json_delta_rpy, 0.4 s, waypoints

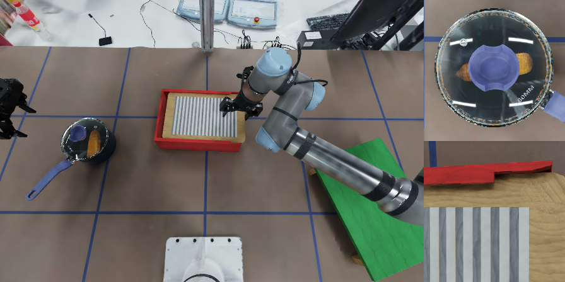R 558 -119 93, 1 22 -97, -5 -97 -22, 87. L 456 530 238, 0 0 -100, -100 0 0, 76. Camera 188 -20 788, 36 -1 -93, 0 -100 1

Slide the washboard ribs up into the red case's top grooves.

{"right": {"position": {"x": 0.1, "y": 10.4, "z": -0.1}, "rotation": {"roll": -0.2, "pitch": -0.1, "yaw": -0.1}, "grip": 1.00}, "left": {"position": {"x": 0.3, "y": 0.2, "z": -0.3}, "rotation": {"roll": 0.3, "pitch": 0.4, "yaw": 0.2}, "grip": 0.88}}
